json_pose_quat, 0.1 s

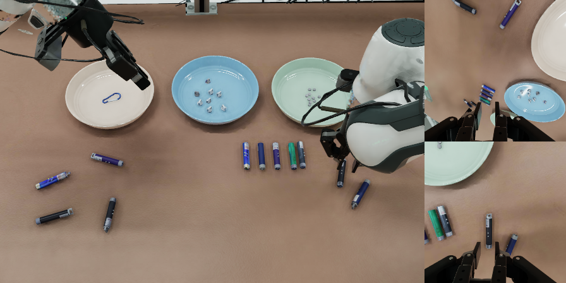R 464 -282 59, 1 -2 -100, -27 -96 2, 26. L 567 115 198, -20 -56 -80, 89 23 -38, 24. Camera -8 -2 854, 55 -1 -83, -1 -100 1
{"right": {"position": [0.464, -0.282, 0.059], "rotation": [0.009, 0.990, -0.138, 0.006], "gripper": 0.026}, "left": {"position": [0.567, 0.115, 0.198], "rotation": [0.081, 0.540, 0.781, -0.302], "gripper": 0.024}}

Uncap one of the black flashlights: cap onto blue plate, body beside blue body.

{"right": {"position": [0.461, -0.282, 0.059], "rotation": [0.001, 0.989, -0.150, 0.000]}, "left": {"position": [0.537, 0.125, 0.207], "rotation": [0.084, 0.560, 0.757, -0.327], "gripper": 0.025}}
